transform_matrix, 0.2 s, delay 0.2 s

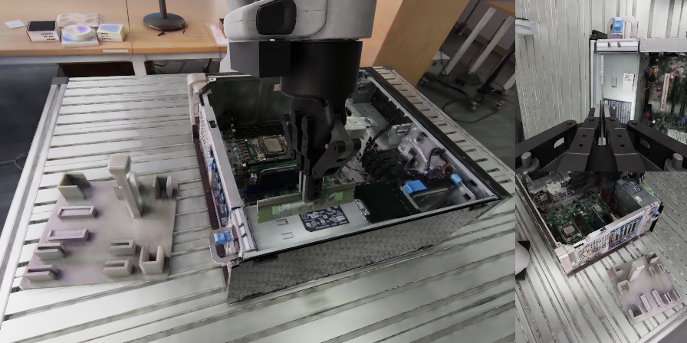R 500 180 228, 35 21 -91, -80 -44 -41, 2. Camera 713 127 466, -67 -4 -74, -19 97 12
matrix: 0.487 -0.800 0.351 0.500 -0.873 -0.441 0.206 0.180 -0.010 -0.406 -0.914 0.228; gripper: 0.002

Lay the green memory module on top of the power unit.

matrix: 0.477 -0.782 0.400 0.496 -0.879 -0.425 0.218 0.192 0.000 -0.455 -0.890 0.213; gripper: 0.000
